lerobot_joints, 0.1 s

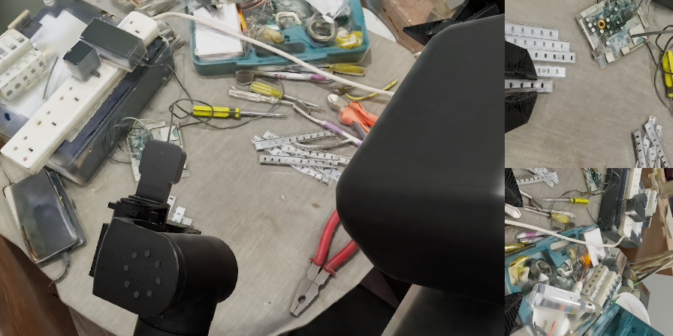R joints 34 -9 -60 -139 -5 43 73, 271 -451 181, 77 29 -57, 37 -93 3, 95. L joints -29 24 -57 -124 -33 89 -70, 362 18 35, 13 -37 -92, -94 -34 0, 15. Camera 114 161 821, 25 -35 -90, -81 -59 0
{"right_j1.pos": 34.0, "right_j2.pos": -9.1, "right_j3.pos": -60.0, "right_j4.pos": -139.2, "right_j5.pos": -5.2, "right_j6.pos": 42.7, "right_j7.pos": 73.0, "right_grip.pos": 100, "left_j1.pos": -28.7, "left_j2.pos": 24.2, "left_j3.pos": -56.7, "left_j4.pos": -123.7, "left_j5.pos": -33.4, "left_j6.pos": 89.4, "left_j7.pos": -69.7, "left_grip.pos": 16}

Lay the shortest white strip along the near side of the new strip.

{"right_j1.pos": 34.0, "right_j2.pos": -9.1, "right_j3.pos": -60.0, "right_j4.pos": -139.2, "right_j5.pos": -5.2, "right_j6.pos": 42.7, "right_j7.pos": 73.0, "right_grip.pos": 100, "left_j1.pos": -28.6, "left_j2.pos": 24.5, "left_j3.pos": -56.5, "left_j4.pos": -123.4, "left_j5.pos": -33.2, "left_j6.pos": 87.9, "left_j7.pos": -70.0, "left_grip.pos": 0}
